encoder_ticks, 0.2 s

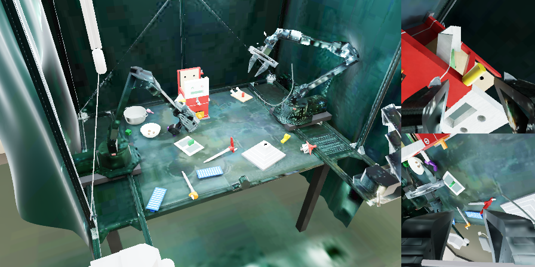R joints -45 -43 36 30 72 71, 80 -239 292, -6 59 -80, -49 -72 -50, 33. L joints -7 25 31 85 84 81, 156 95 132, 98 -13 -14, 19 66 73, 54. Camera -1021 484 936, 73 -30 -62, -38 -93 0
1538,1560,2463,2386,2865,2855,33,1964,2334,2405,3011,2999,2971,54

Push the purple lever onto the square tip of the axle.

1538,1560,2463,2386,2865,2855,33,1959,2301,2430,3008,2968,2859,55
